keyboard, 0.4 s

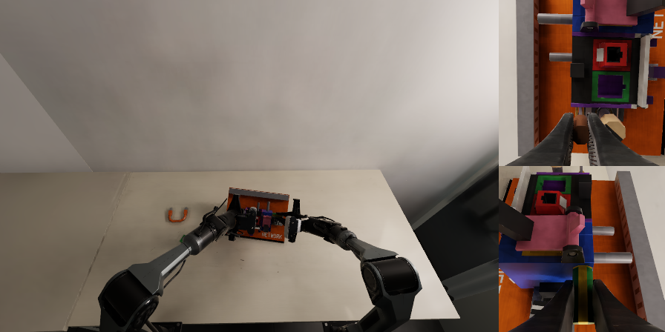R 138 784 440, -71 47 52, 10 -67 74, 16. L -12 748 426, 35 71 61, -9 67 -73, 12. Camera 926, 2 74 67, 100 -2 0

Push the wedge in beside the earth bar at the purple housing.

R> x16 L> d1 w3 x12
